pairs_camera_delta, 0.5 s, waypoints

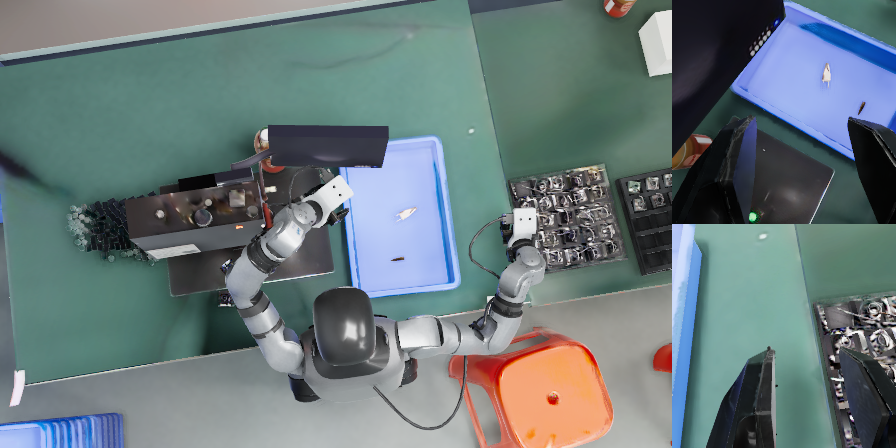R 402 -15 1901, -5 -63 78, 100 -6 1, 35. L 4 -51 1705, 49 -28 83, 59 80 -8, 50. Camera 2013, 0 -19 -98

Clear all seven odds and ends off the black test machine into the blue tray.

R: grip=+1 | L: position x=-184 y=+23 z=-73 rotation rx=+8.6 ry=+9.0 rz=-19.0 grip=+1
